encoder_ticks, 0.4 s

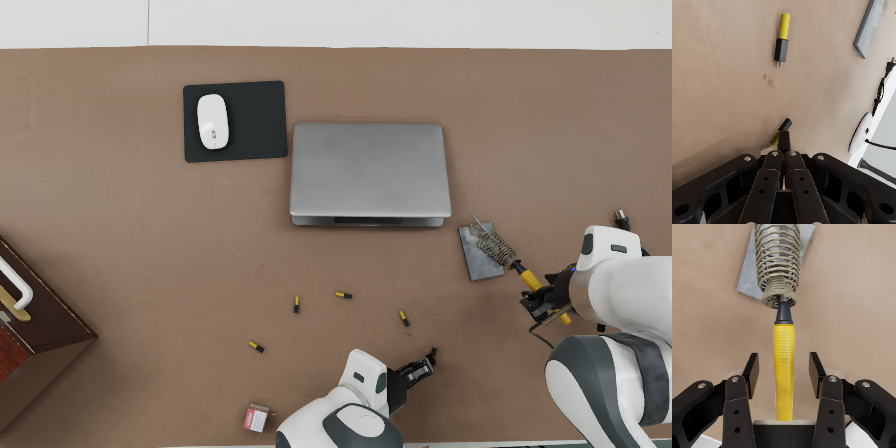R joints 2 -16 2 -146 1 131 -28, 427 -369 105, 0 0 -100, 54 -84 0, 50. L joints -74 21 5 -118 -152 168 52, 290 -186 20, 24 -74 -64, 41 -52 75, 0. Camera 451 4 866, 12 -2 -99, -2 -100 2
2068,1864,2073,384,2060,3543,1733,50,1210,2290,2100,702,317,3965,2644,0

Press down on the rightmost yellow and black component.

2068,1864,2073,384,2060,3543,1730,50,1177,2292,2129,718,280,3979,2645,0
